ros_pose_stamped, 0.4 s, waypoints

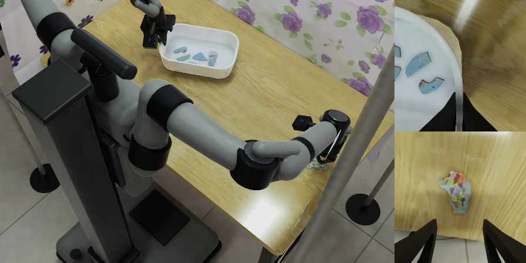R 409 -434 63, 0 -1 -100, 98 18 0, 49. L 404 197 77, 8 -13 -99, -50 85 -15, 5. Base. Camera -359 -639 1260, 41 37 -84, 67 -74 0
right_pose: {position: {x: 0.4088, y: -0.4339, z: 0.0631}, orientation: {x: 0.640, y: 0.768, z: -0.002, w: 0.004}}
right_gripper: {position: 0.0493}
left_pose: {position: {x: 0.4043, y: 0.1972, z: 0.0768}, orientation: {x: -0.260, y: 0.963, z: -0.075, w: 0.019}}
left_gripper: {position: 0.0050}
base: {forward: 0.0000, left: 0.0000, turn_left: 0.000}

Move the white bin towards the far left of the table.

right_pose: {position: {x: 0.4087, y: -0.4339, z: 0.0631}, orientation: {x: 0.640, y: 0.768, z: -0.002, w: 0.004}}
right_gripper: {position: 0.0499}
left_pose: {position: {x: 0.4335, y: 0.2858, z: 0.0746}, orientation: {x: -0.334, y: 0.940, z: -0.067, w: 0.021}}
left_gripper: {position: 0.0000}
base: {forward: 0.0000, left: 0.0000, turn_left: 0.001}
